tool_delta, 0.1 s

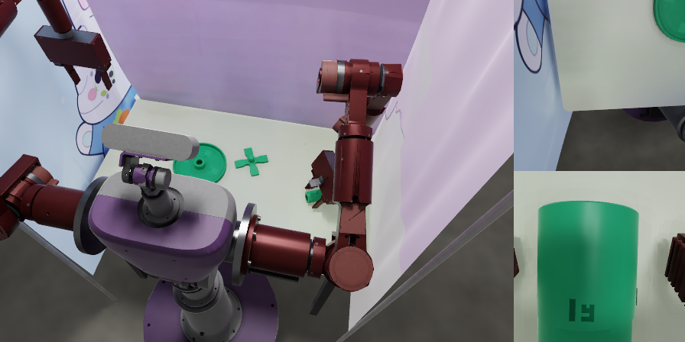R 201 1129 636, -38 92 -10, -23 1 97, 72. L -466 733 784, 3 100 1, 97 -3 -24, 92. Camera 1152, 0 84 55, 100 0 0

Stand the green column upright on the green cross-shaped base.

R500500500500500500492 L499502502
